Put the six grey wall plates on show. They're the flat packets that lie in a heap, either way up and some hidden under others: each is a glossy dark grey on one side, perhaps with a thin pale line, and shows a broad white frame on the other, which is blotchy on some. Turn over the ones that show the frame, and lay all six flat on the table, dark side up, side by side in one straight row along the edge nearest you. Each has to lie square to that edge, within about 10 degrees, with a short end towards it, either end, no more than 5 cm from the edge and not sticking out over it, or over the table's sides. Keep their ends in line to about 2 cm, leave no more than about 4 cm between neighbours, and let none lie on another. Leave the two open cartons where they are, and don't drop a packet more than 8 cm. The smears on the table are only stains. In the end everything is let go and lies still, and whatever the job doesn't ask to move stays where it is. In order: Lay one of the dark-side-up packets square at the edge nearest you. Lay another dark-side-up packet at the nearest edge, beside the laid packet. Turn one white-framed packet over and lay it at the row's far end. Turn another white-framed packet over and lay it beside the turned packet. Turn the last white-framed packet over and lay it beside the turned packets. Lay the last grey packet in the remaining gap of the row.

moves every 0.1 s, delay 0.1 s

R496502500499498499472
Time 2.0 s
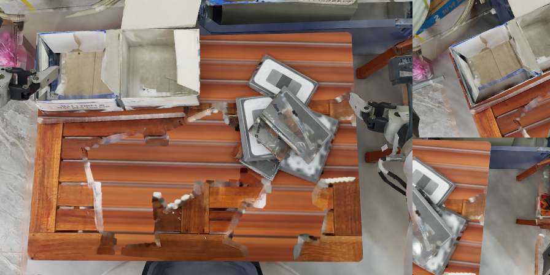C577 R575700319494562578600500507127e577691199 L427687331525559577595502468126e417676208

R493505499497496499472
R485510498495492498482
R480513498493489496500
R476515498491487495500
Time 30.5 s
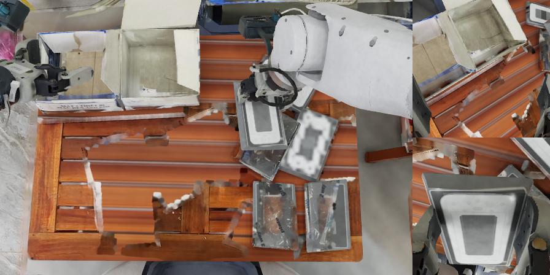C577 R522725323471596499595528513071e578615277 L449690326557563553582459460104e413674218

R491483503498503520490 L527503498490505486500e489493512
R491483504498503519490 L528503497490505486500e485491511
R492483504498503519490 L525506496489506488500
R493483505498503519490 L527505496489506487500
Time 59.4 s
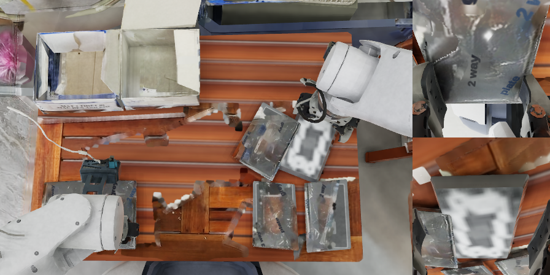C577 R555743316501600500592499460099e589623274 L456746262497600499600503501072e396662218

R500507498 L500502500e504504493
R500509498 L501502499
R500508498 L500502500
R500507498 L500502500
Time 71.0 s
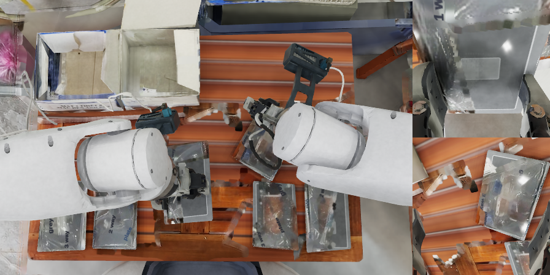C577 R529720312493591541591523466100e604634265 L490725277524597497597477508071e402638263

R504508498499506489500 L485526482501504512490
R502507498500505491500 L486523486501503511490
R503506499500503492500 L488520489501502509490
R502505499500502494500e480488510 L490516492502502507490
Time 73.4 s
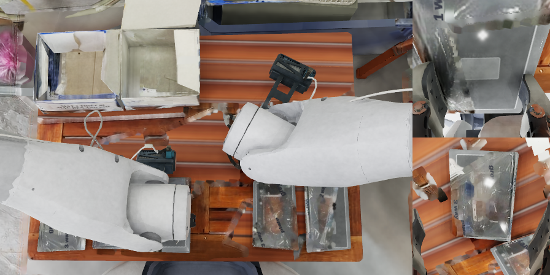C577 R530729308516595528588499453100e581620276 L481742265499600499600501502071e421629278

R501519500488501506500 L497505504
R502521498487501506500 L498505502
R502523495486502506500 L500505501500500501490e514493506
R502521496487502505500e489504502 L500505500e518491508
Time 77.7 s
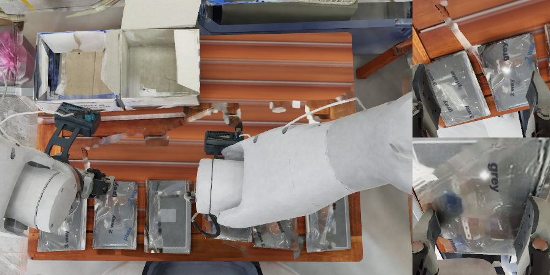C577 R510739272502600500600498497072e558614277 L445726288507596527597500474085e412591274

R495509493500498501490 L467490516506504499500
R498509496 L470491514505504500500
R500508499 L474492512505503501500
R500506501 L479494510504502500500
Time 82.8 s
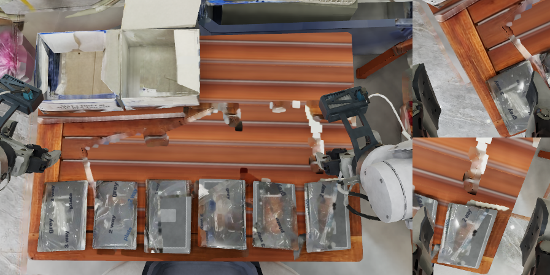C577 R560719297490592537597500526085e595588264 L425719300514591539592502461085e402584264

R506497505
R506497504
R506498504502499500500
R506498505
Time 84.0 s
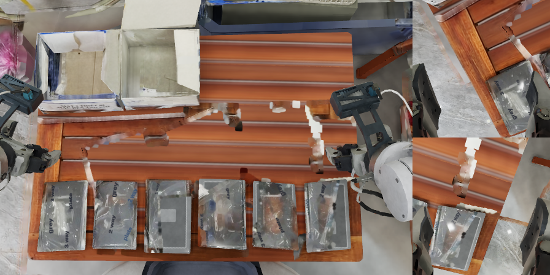C577 R563718299489591540596499528085e596587262 L425719300514591539592502461085e402584264

hold
hold
hold
hold
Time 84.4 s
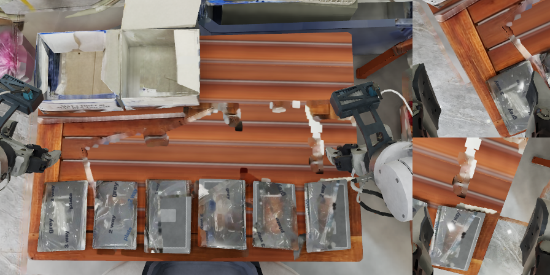C577 R563718299489591540596499528085e596586262 L425719300514591539592502461085e402584264

hold
hold
hold
hold
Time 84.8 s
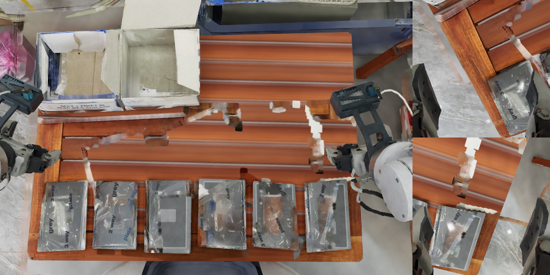C577 R563718299489591540596499528085e596586262 L425719300514591539592502461085e402584264

done
